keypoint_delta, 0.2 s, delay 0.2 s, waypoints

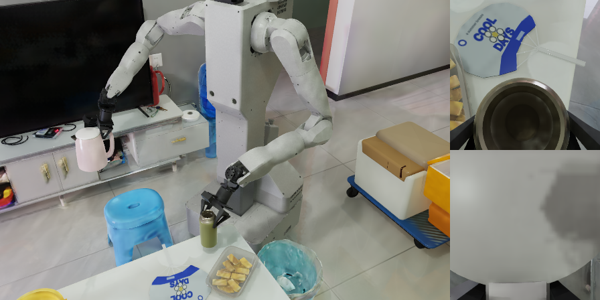R -612 1062 1684, -26 96 -11, -41 0 91, 32. L -65 1115 1134, -51 71 -49, -70 0 72, 71. Base. Camera 1270, 0 56 83, 100 0 0

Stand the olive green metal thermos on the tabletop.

R501501501485499529512499470 L515508511532502471475501530 B499500500
